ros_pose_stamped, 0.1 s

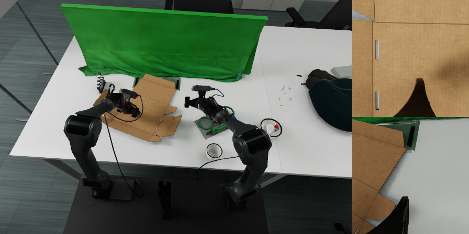R 444 -101 124, 69 25 -68, 18 -97 -18, 96. L 392 245 43, 30 -9 -95, -30 -95 0, 60. Camera -167 -20 934, 52 2 -85, 7 -100 2
right_pose: {position: {x: 0.4441, y: -0.1011, z: 0.1239}, orientation: {x: -0.914, y: -0.048, z: -0.385, w: 0.116}}
right_gripper: {position: 0.0963}
left_pose: {position: {x: 0.3918, y: 0.2452, z: 0.0426}, orientation: {x: 0.976, y: -0.149, z: 0.155, w: 0.022}}
left_gripper: {position: 0.0604}

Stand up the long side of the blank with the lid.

right_pose: {position: {x: 0.4469, y: -0.0818, z: 0.1265}, orientation: {x: -0.904, y: 0.033, z: -0.381, w: 0.191}}
right_gripper: {position: 0.0964}
left_pose: {position: {x: 0.3917, y: 0.2451, z: 0.0428}, orientation: {x: 0.976, y: -0.149, z: 0.155, w: 0.021}}
left_gripper: {position: 0.0599}
